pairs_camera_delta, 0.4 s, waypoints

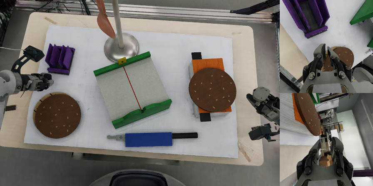R 384 3 826, -75 -64 16, 17 -42 -89, 31. L -334 -42 910, 47 -7 88, 84 35 -42, 4. Camera 906, 0 -31 -95

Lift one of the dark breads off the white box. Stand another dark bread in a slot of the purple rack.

R: position x=-8 y=-3 z=+26 rotation rx=+4.2 ry=+3.7 rz=-4.6 grip=-1 | L: position x=+1 y=+1 z=+0 rotation rx=-0.1 ry=-0.1 rz=+0.1 grip=-1
